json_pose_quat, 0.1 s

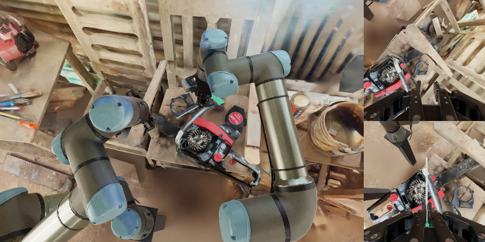R 488 60 412, -17 11 -98, 80 60 -7, 4. L 375 227 544, 47 7 -88, 68 60 42, 28. Camera 73 -1 1198, 39 14 -91, 18 -98 -8
{"right": {"position": [0.488, 0.060, 0.412], "rotation": [0.101, -0.449, -0.888, -0.011], "gripper": 0.004}, "left": {"position": [0.375, 0.227, 0.544], "rotation": [0.203, 0.425, 0.871, 0.141], "gripper": 0.028}}

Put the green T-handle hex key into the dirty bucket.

{"right": {"position": [0.488, 0.060, 0.413], "gripper": 0.000}, "left": {"position": [0.359, 0.260, 0.570], "rotation": [0.203, 0.424, 0.871, 0.141]}}
